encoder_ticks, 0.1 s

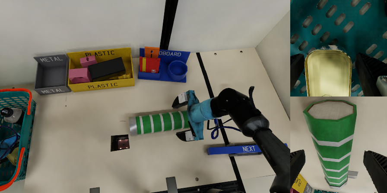R joints -3 87 -53 30 56 72, 285 -198 80, 13 40 -91, -99 3 -13, 91. L joints 37 123 -56 4 18 -7, 284 519 -111, 12 13 -98, 66 -75 -2, 74. Camera 114 -36 706, 41 -7 -91, -13 -99 2
2019,3035,1450,2387,2686,2863,91,2470,3442,1409,2098,2255,1963,74

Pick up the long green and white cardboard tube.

2051,3112,1431,2398,2672,2869,92,2475,3386,1424,2087,2300,1978,75
